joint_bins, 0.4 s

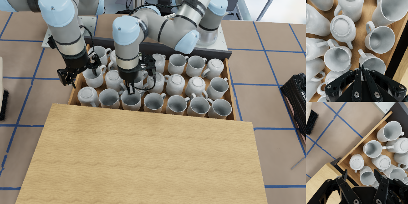R joints 96 -91 115 -116 -90 145, 437 -192 171, 0 -1 -100, -66 75 0, 87. L joints -121 -109 -105 -52 92 -132, 437 -25 99, 6 1 -100, 98 18 6, 5. Camera 878 14 795, -49 7 -87, 2 100 7

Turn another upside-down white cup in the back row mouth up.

127 129 129 127 128 127 255 128 127 127 130 128 128 1
